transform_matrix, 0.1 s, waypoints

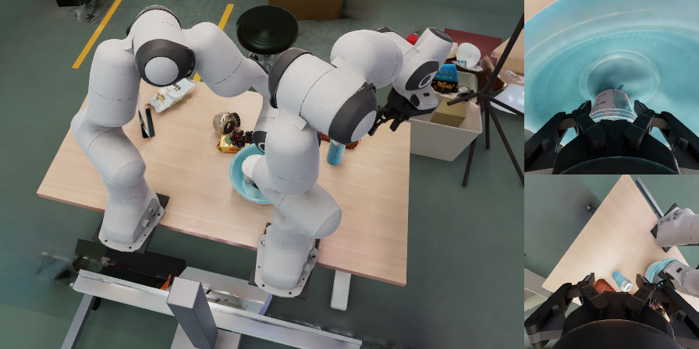R 349 -434 219, -24 20 -95, -63 71 31, 85. L 212 -102 33, 7 44 -90, -99 15 0, 85. Camera -536 -319 1303, 50 14 -85, 28 -96 0
right matrix: -0.734 -0.634 -0.244 0.349 -0.678 0.709 0.195 -0.434 0.049 0.309 -0.950 0.219; gripper: 0.085
left matrix: -0.133 -0.989 0.069 0.212 -0.886 0.150 0.440 -0.102 -0.445 -0.003 -0.895 0.033; gripper: 0.085

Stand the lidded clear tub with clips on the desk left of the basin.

right matrix: -0.737 -0.631 -0.241 0.349 -0.674 0.714 0.191 -0.434 0.052 0.304 -0.951 0.219
left matrix: -0.133 -0.989 0.066 0.213 -0.887 0.148 0.438 -0.101 -0.443 -0.001 -0.897 0.030; gripper: 0.045
